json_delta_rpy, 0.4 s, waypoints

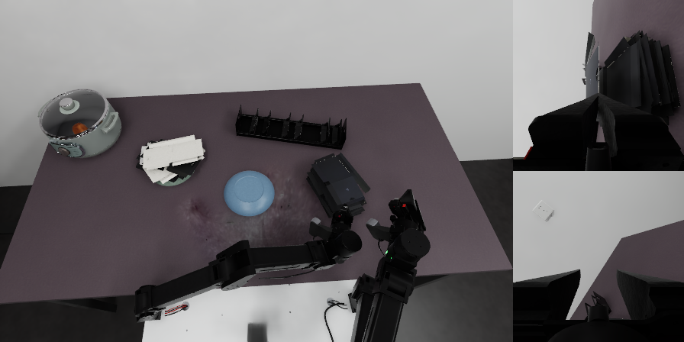R 224 -433 273, 88 -47 -6, -34 -55 -76, 44. L 276 -306 103, 90 -38 -21, -25 -6 -97, 0. Camera -97 -3 986, 51 -1 -86, -3 -100 -1

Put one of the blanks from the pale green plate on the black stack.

{"right": {"position": {"x": 0.4, "y": 0.7, "z": 0.5}, "rotation": {"roll": 0.0, "pitch": -0.1, "yaw": 0.0}}, "left": {"position": {"x": -2.8, "y": 0.1, "z": -11.3}, "rotation": {"roll": 0.6, "pitch": 0.3, "yaw": -0.1}}}
